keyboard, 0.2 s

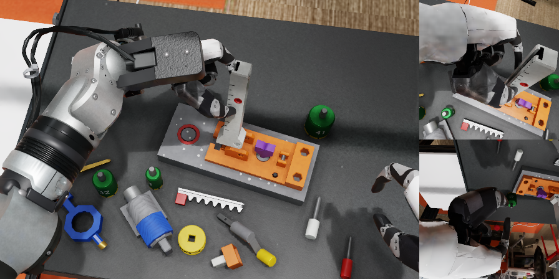R 182 545 165, -39 83 39, -8 -45 89, 23, tips 11 85 182, 0 124 182, -11 82 116, -28 85 117, -46 87 119. L 34 613 326, 64 70 -31, -27 -17 -95, 20, tips 6 -83 183, -4 -122 179, -16 -84 118, -33 -83 117, -51 -87 118. Camera 765, 0 91 41, 100 0 0

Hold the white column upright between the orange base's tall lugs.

R> z8 L> x20
